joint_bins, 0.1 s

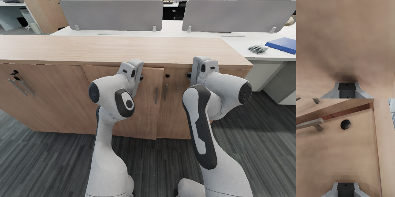R joints -19 -37 17 -110 45 136 -78, 459 -156 828, 87 35 -36, 35 8 93, 0. L joints 20 -41 -20 -113 -55 133 4, 438 103 818, 81 -47 -34, 24 -27 93, 0. Camera -59 38 1168, 70 4 -71, 5 -100 0

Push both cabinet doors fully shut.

128 128 128 128 128 128 128 0 128 128 128 128 128 128 128 0
